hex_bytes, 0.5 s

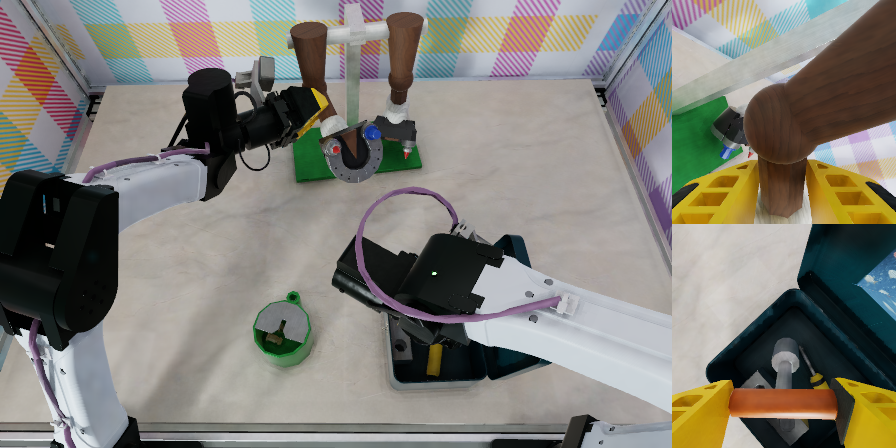R 125 575 208, 26 87 41, 77 7 -63, 64. L -42 521 511, 84 16 52, 33 -91 -26, 30. Camera 701, -2 87 49, 100 2 0

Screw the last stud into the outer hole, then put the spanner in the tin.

7FF80480680980D8026ED800800800800800800FFF
